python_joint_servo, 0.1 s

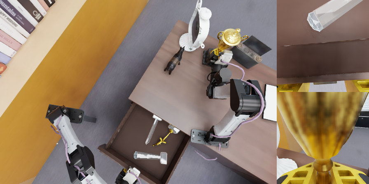R joints 6 117 33 84 7 0, 462 -371 112, 100 -1 0, -1 -100 0, 16. L joints -131 158 131 -71 -24 -107, -264 -5 -71, 39 -17 -90, -43 -90 -2, 43. Camera -20 -16 958, 22 4 -98, 16 -99 0
right.servo_j([0.102, 2.037, 0.574, 1.462, 0.120, -0.004])
right.gripper.move(0.016)
left.servo_j([-2.287, 2.758, 2.280, -1.233, -0.419, -1.864])
left.gripper.move(0.043)

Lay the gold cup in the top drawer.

right.servo_j([0.099, 1.846, 0.564, 1.400, 0.098, -0.007])
right.gripper.move(0.000)
left.gripper.move(0.044)
